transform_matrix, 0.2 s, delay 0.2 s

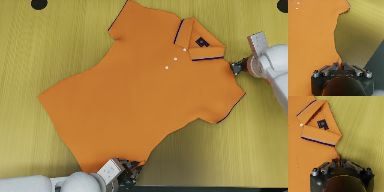R 705 -321 19, 41 17 -90, 38 -93 0, 10. L 368 -17 18, 40 -47 -79, -76 -65 1, 9. Camera 155 -30 1142, 36 0 -93, 1 -100 0
right matrix: 0.829 0.376 0.413 0.705 0.337 -0.926 0.167 -0.321 0.445 0.000 -0.895 0.019; gripper: 0.010
left matrix: 0.515 -0.760 0.396 0.368 -0.597 -0.650 -0.471 -0.017 0.615 0.006 -0.788 0.018; gripper: 0.009

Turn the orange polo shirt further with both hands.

right matrix: 0.831 0.378 0.408 0.704 0.341 -0.926 0.163 -0.320 0.439 0.004 -0.899 0.017; gripper: 0.000
left matrix: 0.515 -0.760 0.398 0.368 -0.603 -0.650 -0.462 -0.014 0.610 -0.002 -0.793 0.015; gripper: 0.000
